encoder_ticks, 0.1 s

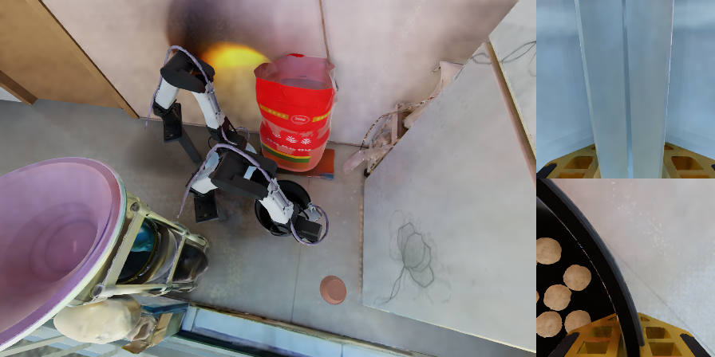R joints -36 130 60 -8 -16 -56, 281 -459 185, 35 2 -94, 13 -99 3, 5. L joints -37 131 43 -3 1 -90, 161 -5 155, -1 1 -100, 63 -78 -2, 26. Camera 103 -595 1050, 17 41 -90, 88 -47 -5
1644,3526,2732,1961,1867,1411,5,1632,3540,2535,2018,2058,1020,26

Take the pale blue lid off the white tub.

1655,3434,2723,1919,1884,1435,0,1622,3516,2520,2009,2058,1021,0
